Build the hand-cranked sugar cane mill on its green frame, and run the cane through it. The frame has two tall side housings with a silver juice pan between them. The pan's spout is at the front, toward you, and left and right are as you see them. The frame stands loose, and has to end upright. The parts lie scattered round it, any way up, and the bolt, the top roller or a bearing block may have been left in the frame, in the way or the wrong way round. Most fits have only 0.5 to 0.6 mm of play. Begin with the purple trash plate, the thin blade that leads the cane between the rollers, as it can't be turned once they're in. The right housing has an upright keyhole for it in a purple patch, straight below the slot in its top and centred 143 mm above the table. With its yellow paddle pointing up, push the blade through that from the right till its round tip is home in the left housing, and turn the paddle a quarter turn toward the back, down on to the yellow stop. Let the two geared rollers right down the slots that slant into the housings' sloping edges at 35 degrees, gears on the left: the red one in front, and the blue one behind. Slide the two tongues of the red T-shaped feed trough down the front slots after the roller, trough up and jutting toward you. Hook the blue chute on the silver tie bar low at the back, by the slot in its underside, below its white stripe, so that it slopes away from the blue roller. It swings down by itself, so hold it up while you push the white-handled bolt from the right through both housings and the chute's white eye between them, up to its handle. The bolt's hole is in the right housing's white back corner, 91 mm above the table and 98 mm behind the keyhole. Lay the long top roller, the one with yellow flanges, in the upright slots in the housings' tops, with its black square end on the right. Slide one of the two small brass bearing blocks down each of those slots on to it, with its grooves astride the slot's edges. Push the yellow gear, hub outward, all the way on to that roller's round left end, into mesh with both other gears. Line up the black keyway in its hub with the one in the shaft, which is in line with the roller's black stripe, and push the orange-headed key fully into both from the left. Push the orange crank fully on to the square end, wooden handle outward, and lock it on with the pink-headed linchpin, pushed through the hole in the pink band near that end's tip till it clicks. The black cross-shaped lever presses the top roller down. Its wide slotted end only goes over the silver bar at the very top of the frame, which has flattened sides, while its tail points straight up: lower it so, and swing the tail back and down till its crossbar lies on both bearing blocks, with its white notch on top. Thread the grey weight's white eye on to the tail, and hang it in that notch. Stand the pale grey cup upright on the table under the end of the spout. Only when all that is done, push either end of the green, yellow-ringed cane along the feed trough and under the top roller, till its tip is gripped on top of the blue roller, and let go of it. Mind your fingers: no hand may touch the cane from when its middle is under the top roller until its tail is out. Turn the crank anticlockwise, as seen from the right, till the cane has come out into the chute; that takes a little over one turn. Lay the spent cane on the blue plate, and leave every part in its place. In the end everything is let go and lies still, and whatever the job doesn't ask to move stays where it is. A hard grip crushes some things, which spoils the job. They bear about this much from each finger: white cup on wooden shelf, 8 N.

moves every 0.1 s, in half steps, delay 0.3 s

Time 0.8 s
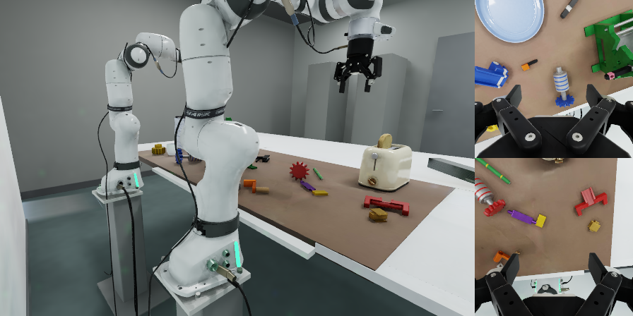C513 R597496459494600497553501415088e497445406 L465506627497598481538483409087e371448571

R464500401502522492500 L515514419478530493500
R463500400502524492500 L519514422477530494500
R462500402500524493500 L521516425475530493500
R462500402500524493500 L526518429475532493500
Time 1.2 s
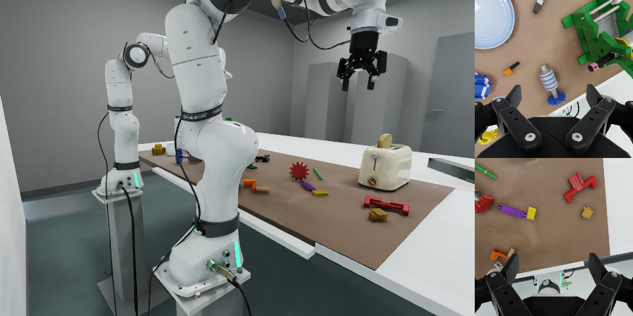C513 R593496445495600498543500410088e490445399 L468508616496596471523473407087e371448570

R461500401500524493500 L530520431475532493500
R462498402501524494500 L531520432475532495500
R458498400501524494500 L534518433475532495500
R457498399499524496500 L538516435474532494500
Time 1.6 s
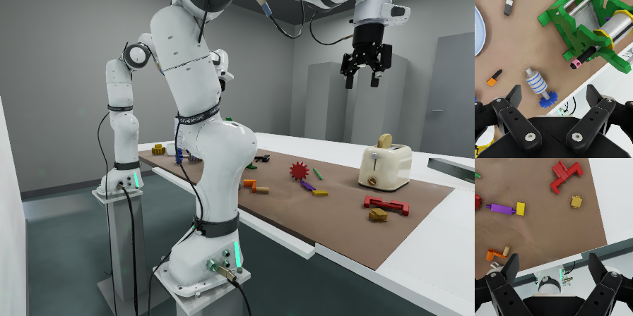C513 R589494430496600499532500405088e481446392 L471511604494592462507462408087e373448570

R456498401499524496500 L540512438475530493500
R456498401499524496500 L544512441475532493500
R456498401499524496500 L545510442474532494500
R458498403499522496500 L546510444475532495500
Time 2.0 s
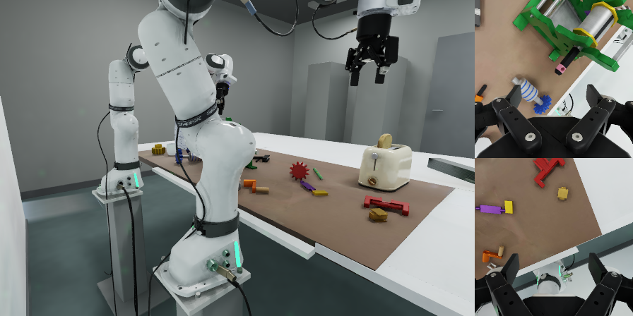C513 R585493416497600500521501402088e474447388 L475515594489588454492453412087e377449572

R465502432499516496500 L555512438472536495500
R473504460499510496500 L563516433468540493500
R481506484498506497500 L551510448474530494500
R487506492496504498500 L557512449474532494500
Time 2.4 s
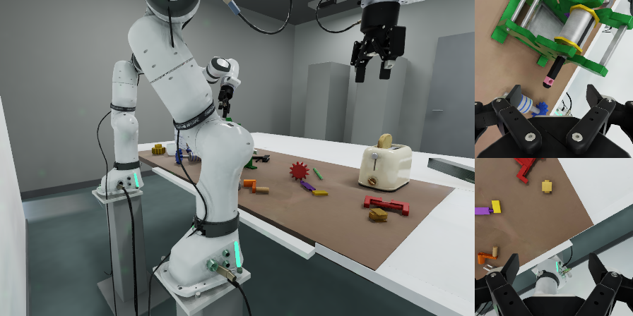C513 R581492402498600501511501401088e468449385 L480518586484583447478445419087e383451574

R490506492496504498500 L563512447471534493500
R490504492496504498500 L551504458477528494500
R491502494 L557508459477528494500
R492500498 L556508461477528494500
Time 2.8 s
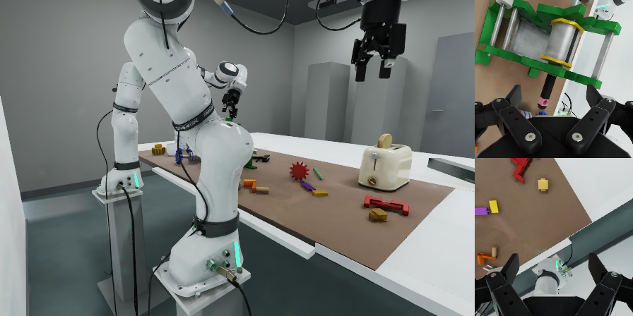C513 R579492399499600501509502400088e465450384 L486522578476578442465437431087e392456578

R494500499 L554508463477528494500
L542502473481520496500
L529506475483514497500
R504500499 L516508477488508496500
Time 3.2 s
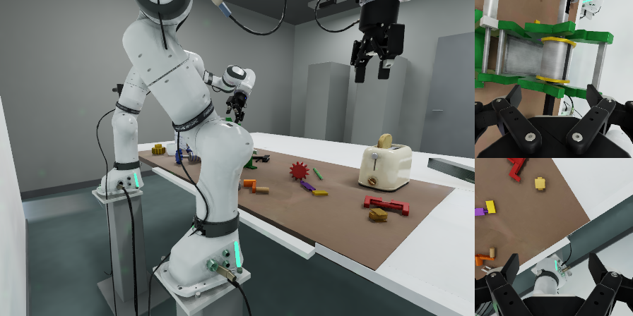C513 R578493399499600500507500400088e464450384 L493524571470573439455432442087e401462581

R507500500 L507506475491506497500
R504500499 L505504475491506497500
R504500499 L504506473492504496500
L502508474491504497500
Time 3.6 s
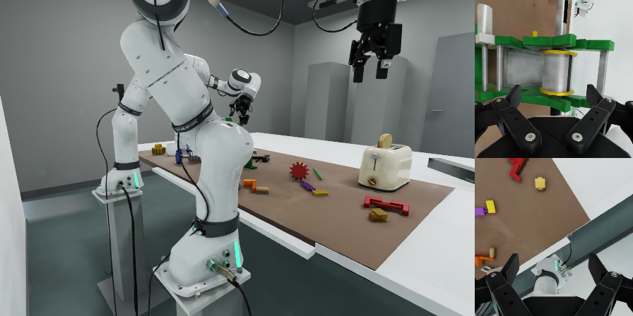C513 R577493399500600500507500400088e463451383 L496527568466570437451430449087e407467583

L503512476492502496500
L503514476492502496500
L505510479492502496500
L505506482493500497500
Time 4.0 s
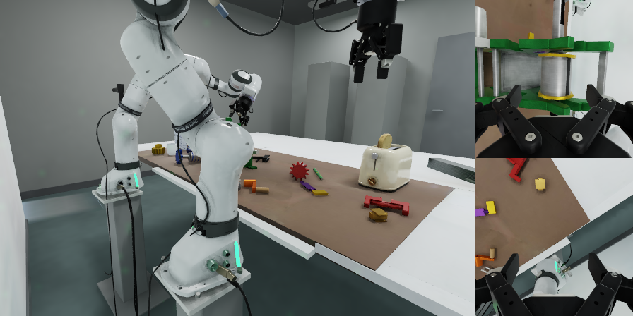C513 R577493399500600500507500400088e463451383 L496528566464569437450429451087e407467582

L507500485495500496500
L506500488495500496500
L506498488495500496500
L506498488495500496500
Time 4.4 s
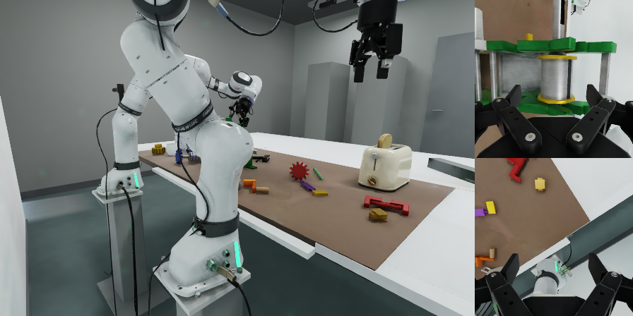C513 R577493398500600500507500400088e463451384 L495530565464568437449429452087e407467582

L506500491495500496500
L503500493
hold
hold
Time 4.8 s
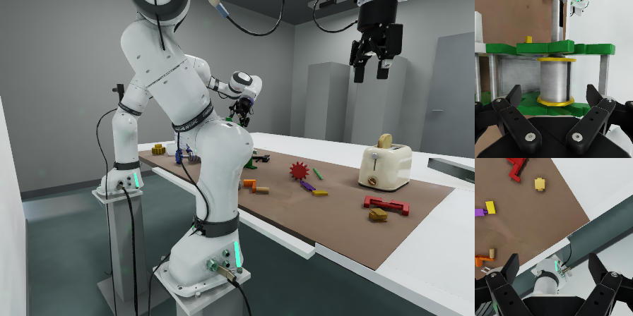C513 R578493398500600500507500400088e463451384 L496529564464568436449428453087e407467582

hold
hold
hold
hold
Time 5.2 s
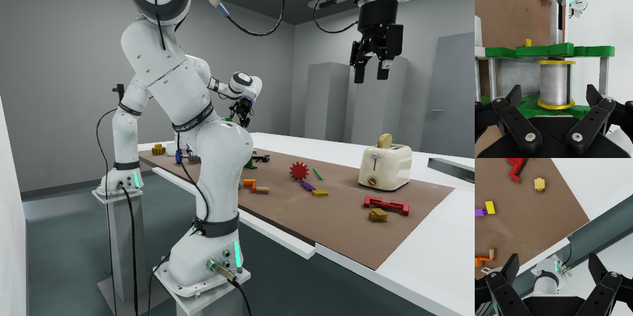C513 R578493398499600500507500400088e464450384 L496530563465567435448428454087e407467582

L491512484
L484524472
L481524469
L476524468
L475520471
L476516473
L479512480
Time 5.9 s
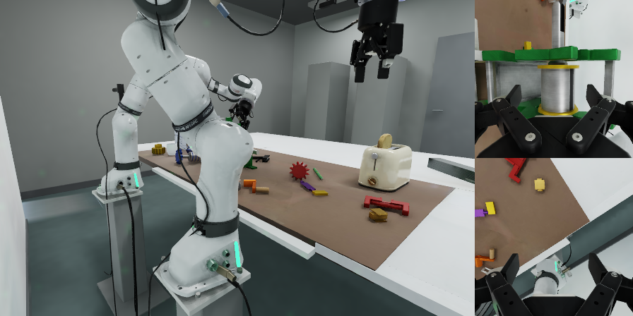C513 R578493398500600500507500400088e464450384 L496533560465567435448428454087e407466581

L481510484
L484508487
L485508486
L487508485
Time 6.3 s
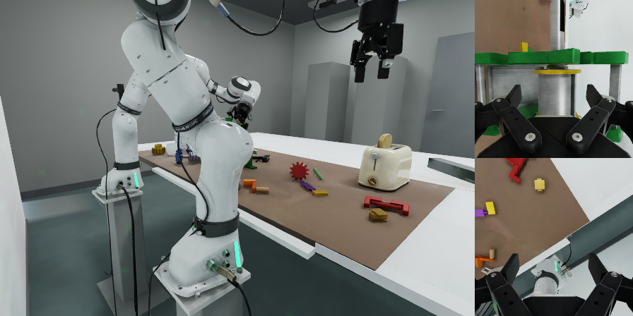C513 R578493398500600500507500400088e464450384 L494536556464567435448428454087e405464580

L487508485
L488508486
L489502491
L491498494
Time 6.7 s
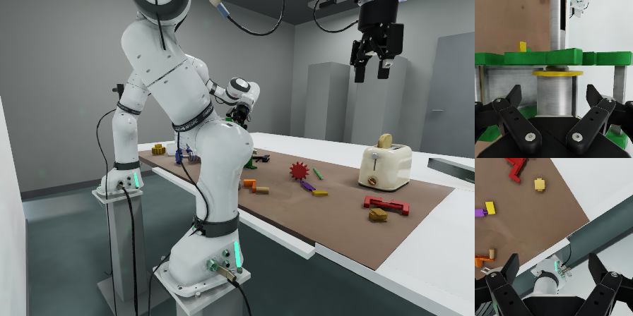C513 R578493398500600500507500400088e464450384 L493538555465567435448428454087e404463579

L492496496
L493494497
L496496498
L496496498
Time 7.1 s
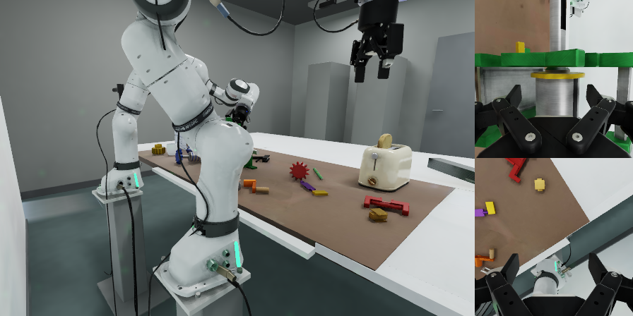C513 R578493398500600500507500400088e464450384 L492539553464567435448428454087e403463578

L497498499
hold
hold
hold
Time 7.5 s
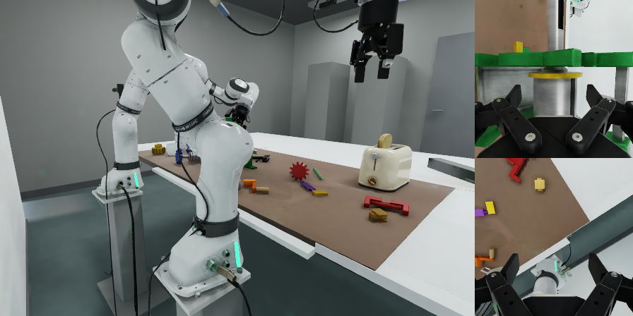C513 R578493398500600500507500400088e464450384 L491539553465567435448428454087e403462578

hold
hold
L501500502501498502460
L500500500501498502460
L502500499501498502460
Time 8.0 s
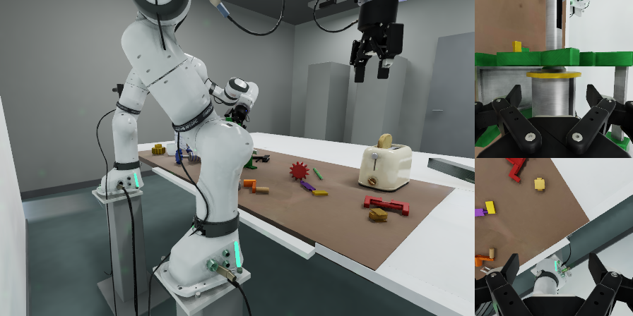C513 R578493398500600500507500400088e464450384 L491539553465568435448428454087e402462578

L502498499501500502460
L503500501501498502460
L503500501501500502460
L503500501501500502460
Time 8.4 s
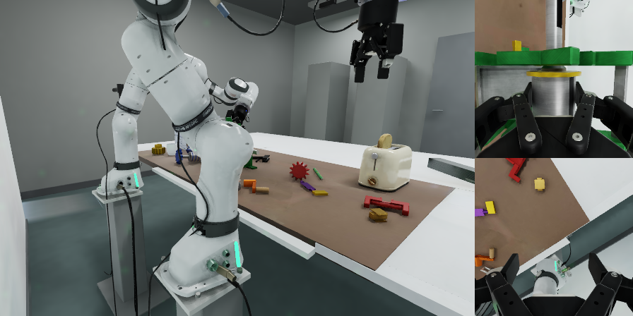C513 R578493398500600500507500400088e464450384 L491539553465567435448428454056e402462578

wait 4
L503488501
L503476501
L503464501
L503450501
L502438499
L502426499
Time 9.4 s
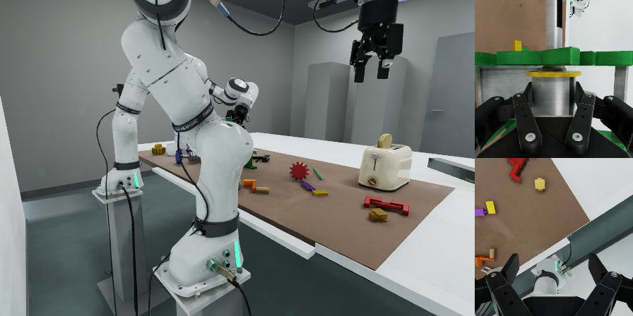C513 R578493399500600500507500400088e464450384 L491539553465567435448428453056e402462578

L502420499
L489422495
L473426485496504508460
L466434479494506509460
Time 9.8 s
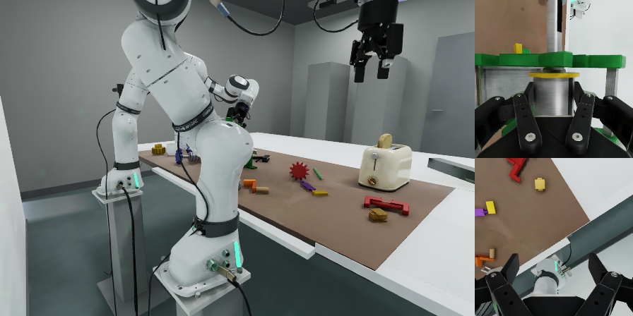C513 R578493399500600500507500400088e464450384 L493534554467569436448430451053e402462578

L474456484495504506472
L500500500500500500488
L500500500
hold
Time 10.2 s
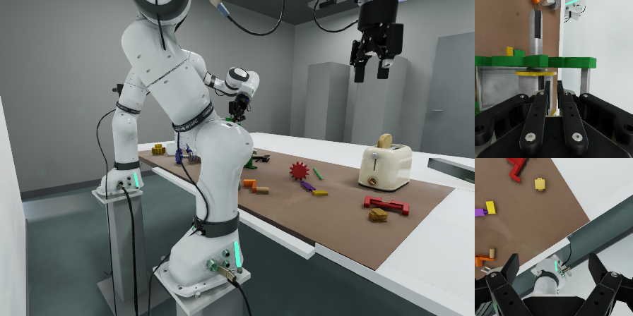C513 R578493399500600500507500400088e464450384 L493525554466569436448430452007e401461577

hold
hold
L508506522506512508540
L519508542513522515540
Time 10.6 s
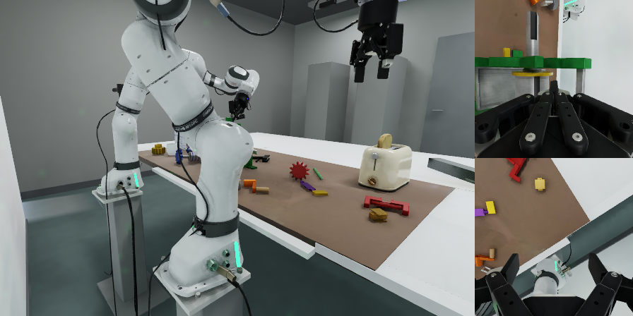C513 R578493399500600500507500400088e464450384 L493524554466569436448430451000e401461577

L530510562518530522540
L544514567519532524540
L546518560515528521540
L533528541510520515540
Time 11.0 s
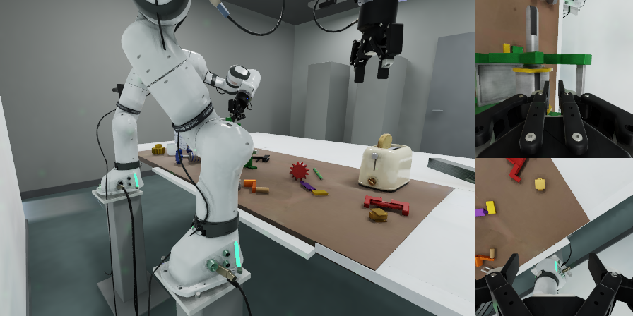C513 R578493399500600500507500400088e464450384 L492523556461570440447430452021e404464578

L517532525506512508535
L500528514505506504522
L488518511507506503510
L482512510506506501500
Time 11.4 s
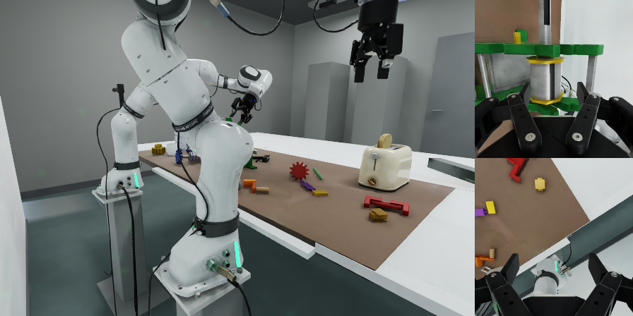C513 R578493399500600500507500400088e464450384 L496525561449569449448428454065e418477580

L480514506506506501500
L478516503506504501500
L478518503506504501500
L479512505504506499500
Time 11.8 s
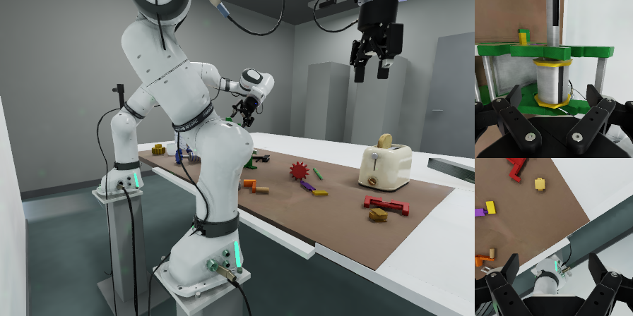C513 R578493399500600500507500400088e464450384 L497528561447569450449427454087e421480580

L480508509504506499500
L484504511506506498500
L485504513505506497500
L487504513505506497500
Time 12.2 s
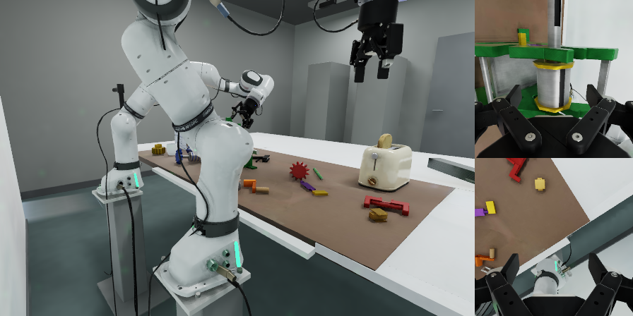C513 R578493399500600500507500400088e464450384 L496530560446568450450427454087e420479580

L487504513503506498500
L488502511502506499500
L491502508
L495500506
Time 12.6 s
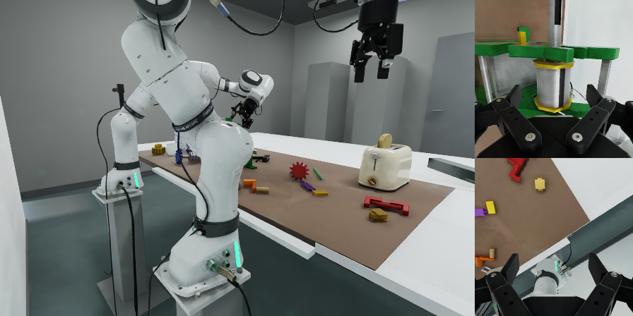C513 R578493399500600500507500400088e464450384 L496531560446569452450427453087e419478580

L499500506
hold
hold
hold
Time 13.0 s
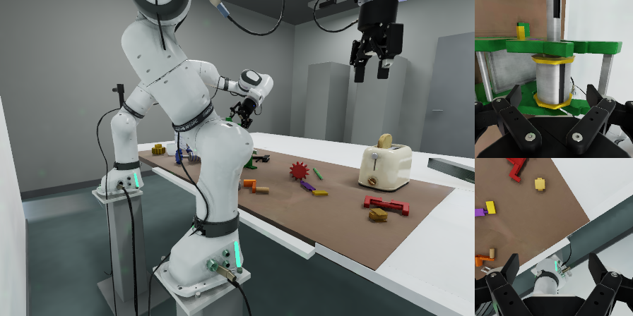C513 R578493399500600500507500400088e464450384 L494531561445570454448428454087e418477579

hold
hold
hold
L491518487499498503500
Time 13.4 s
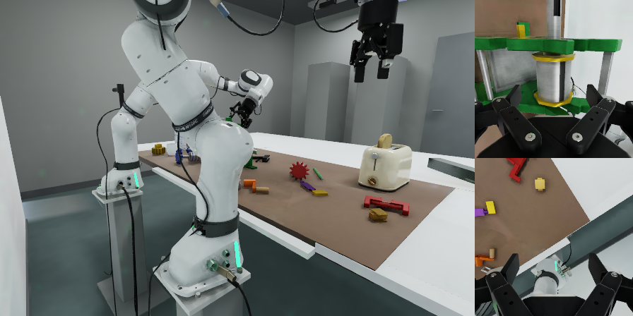C513 R578493399500600500507500400088e464450384 L494531562445569453448428454087e418477580

L483532475496498505500
L480532475496498505500
L474530472496498505500
L473520475
L473514475
L476506480
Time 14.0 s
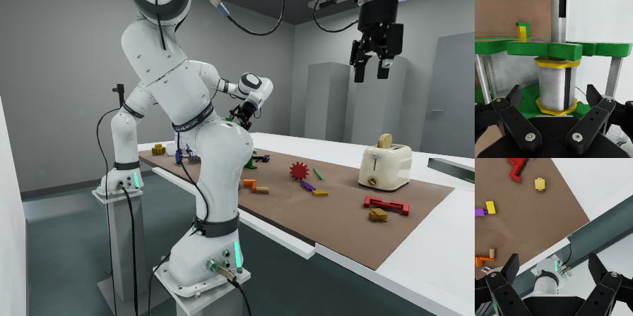C513 R578493399500600500507500400088e464450384 L493535560444568453450427454087e418476579

L480504482
L481504484
L484506484496496501500
L484506484496496501500
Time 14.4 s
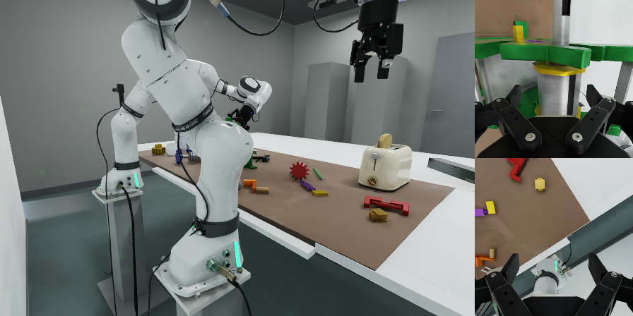C513 R578493399500600500507500400088e464450384 L490539557443568453450426454087e416474579

L486506483494496499500
L486504483494496499500
L490498485494496499500
L494492487494496499500
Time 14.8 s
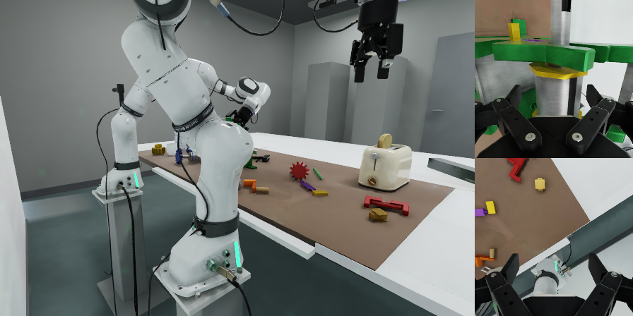C513 R578493399500600500507500400088e464450384 L488541556443567454450426454087e414472578

L498490489494494499500
L499490491494494499500
L500490490494494499500
L500490490494494499500
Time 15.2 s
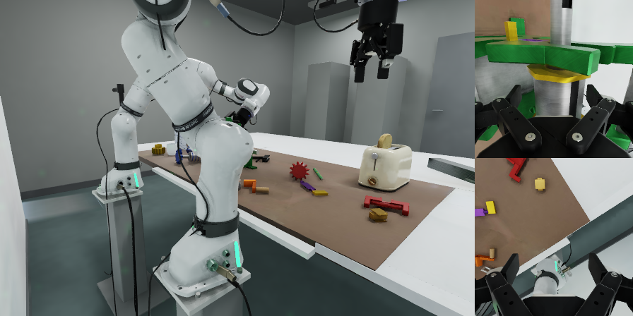C513 R578493398500600500507500400088e464450384 L487542555442567454450426455087e413471578

L500490490494496499500
L500492493
L501496497
hold
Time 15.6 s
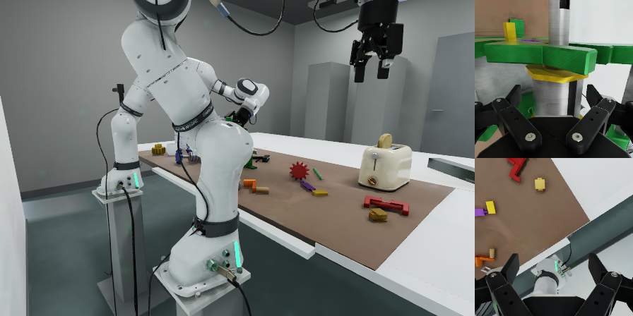C513 R578493398500600500507500400088e464450384 L487542554443567453450426455087e412470578

hold
hold
hold
L501502502500500500460
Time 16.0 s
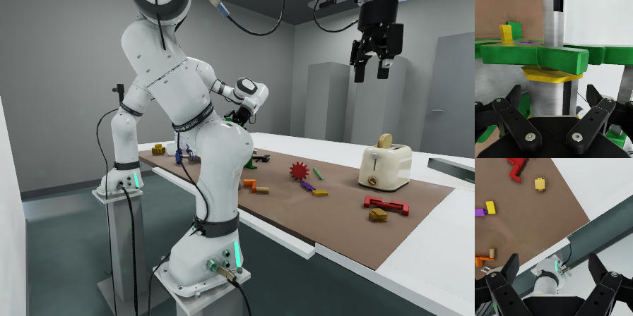C513 R578493398500600500507500400088e464450384 L486541554444567451450425455087e412469578

L501502502500500500460
L502502499500500500460
L502500499500500500460
L502500499500500500460
L502500499500500500460
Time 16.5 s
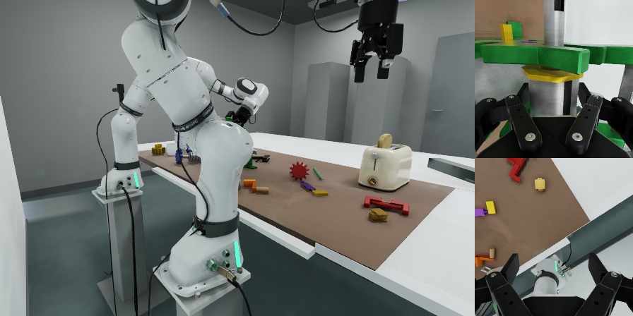C513 R578493398500600500507500400088e464450384 L486541554444567451451425455063e412469578

L502500499500500500460
hold
hold
hold
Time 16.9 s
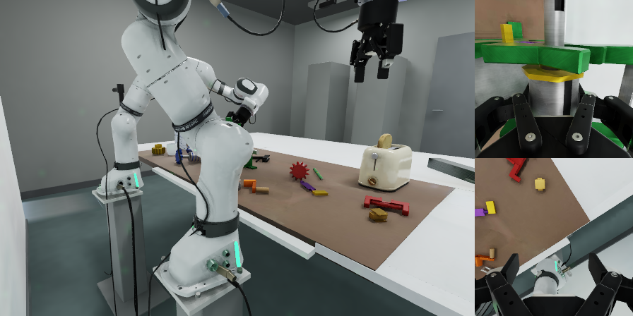C513 R578493399500600500507500400088e464450384 L486541554444567451451425455057e412469578

hold
L502488499
L502476499
L502464499
L502452499
L502438499
L501426497
L502418499
L502414499
L502414499
L502414499
L501430497
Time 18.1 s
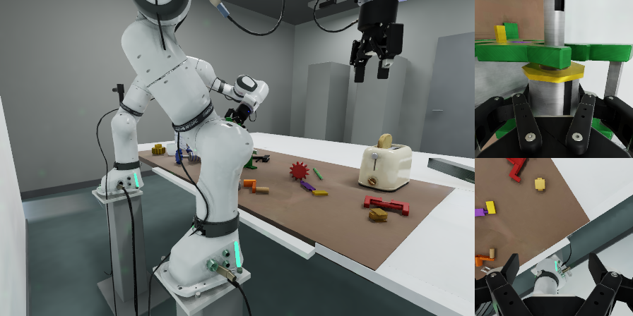C513 R578493399500600500507500400088e464450384 L487537554444566451450425456057e412469578

L501446497504496502490
L498458497503496505490
L497464495503496505490
L497466495503498505490
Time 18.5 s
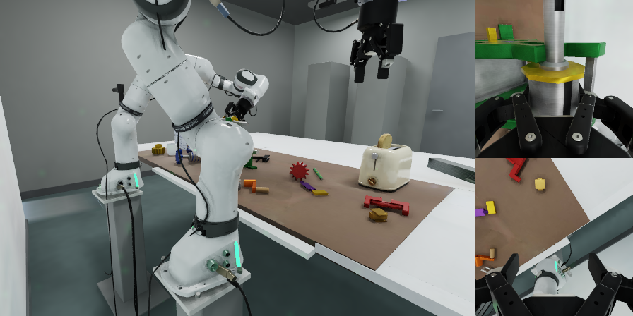C513 R578493399500600500507500400088e464450384 L487529554444567451449426457057e411469577

L497466495
L497470495
L498480497
L499492498
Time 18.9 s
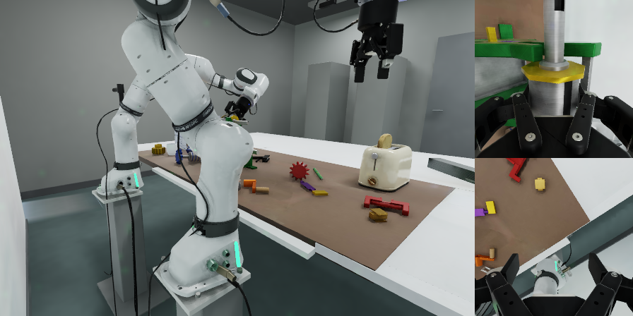C513 R578493399500600500507500400088e464450384 L487528554444567451449426456057e411469577

hold
L500504500
L501506502
L501506502
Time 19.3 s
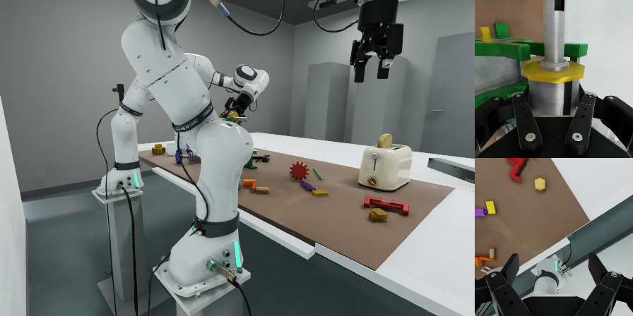C513 R578493399500600500507500400088e464450384 L487524554444567452450426455057e411469577

L501478502
L501450502
L503424501
L506408501
L505418497506492501490
L505432494509486503490
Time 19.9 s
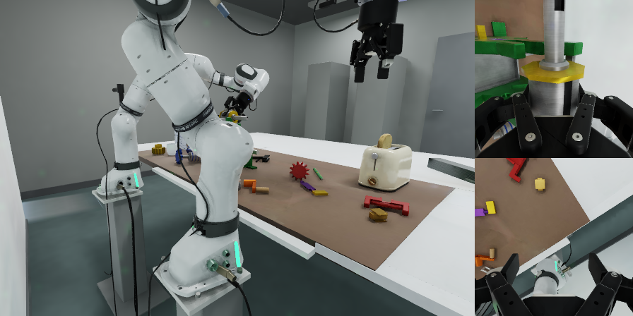C513 R578493399500600500507500400088e464450384 L486522554443566452451425455057e411469577

L504456485517478508490
L501470480524472510490
L495478472531468513490
L490480468535466512490
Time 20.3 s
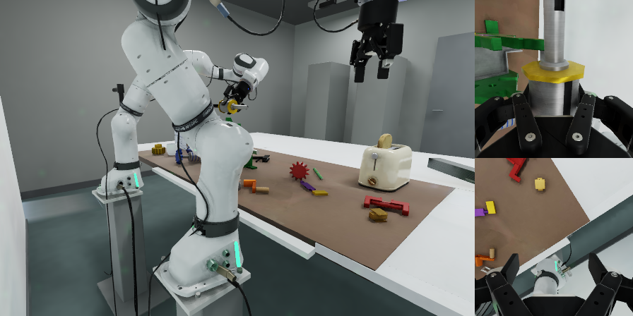C513 R578493399500600500507500400088e464450384 L485508553444567452454426450057e411469577

L487480467538462513490
L486482469538460510490
L484486472540458509490
L483488475540458509490
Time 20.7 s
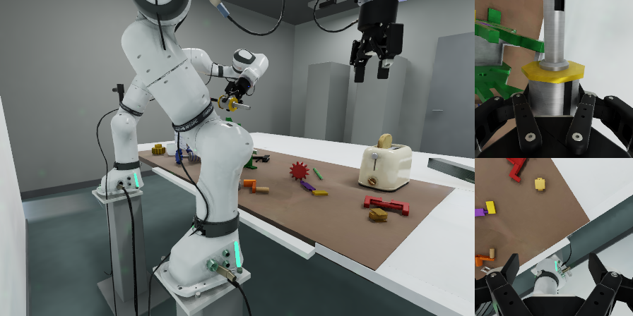C513 R578493399500600500507500400088e464450384 L485505549445569453469431435057e410468575

L481490476540458509490
L481492476539458507490
L482494478541458506490
L482494481539456504490
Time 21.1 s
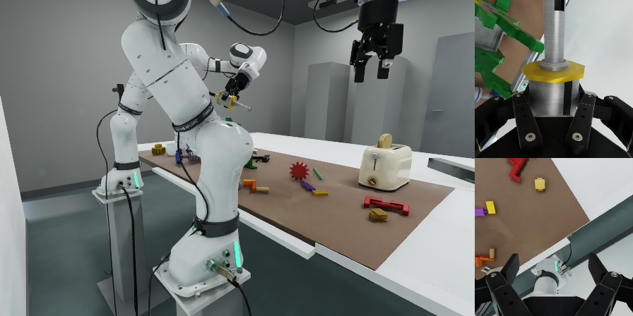C513 R578493399500600500507500400088e464450384 L484502544448573456488443419057e406464571

L481496484541456503490
L483496485541456503490
L481498486543456502490
L482500488543458502490
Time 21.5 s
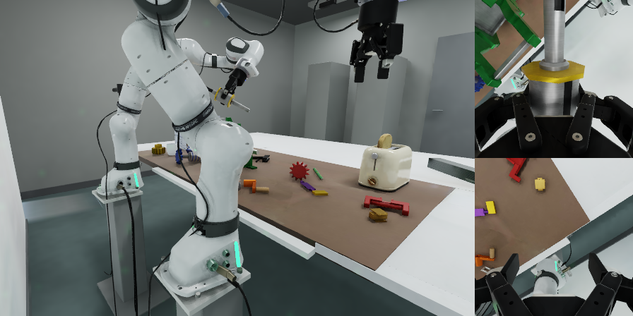C513 R578493399500600500507500400088e464450384 L482500540451577459507456410057e402460568

L482504491543458499490
L483504492543456499490
L484506494544456497490
L484508494543456495490
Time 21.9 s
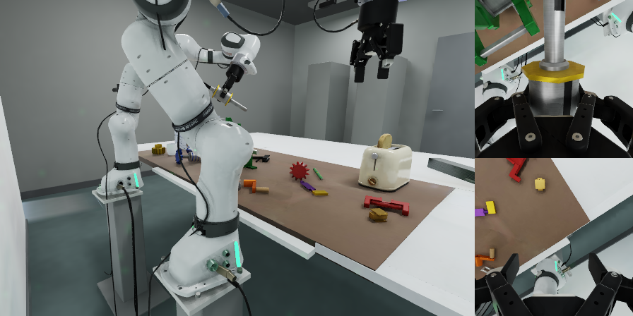C513 R578493399500600500507500400088e464450384 L480497533455581462532475409057e396456565

L484510494542456493490
L484512494542454493490
L482514495540454492490
L483518497540454492490
